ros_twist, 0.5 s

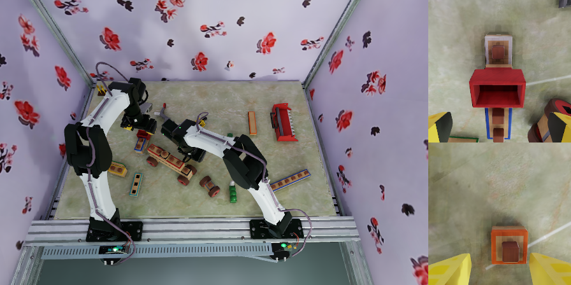R 306 14 36, 20 -12 -97, -48 -88 1, 47. L 393 237 92, -1 1 -100, -22 -98 -1, 78. Camera -121 -44 912, 48 -3 -88, -2 -100 2

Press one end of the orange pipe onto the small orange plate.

right_twist: {linear: {x: 0.112, y: -0.079, z: 0.035}, angular: {x: 0.01, y: 0.05, z: 0.22}}
right_gripper: {position: 0.057}
left_twist: {linear: {x: 0.000, y: 0.000, z: 0.000}, angular: {x: 0.00, y: 0.00, z: 0.00}}
left_gripper: {position: 0.078}
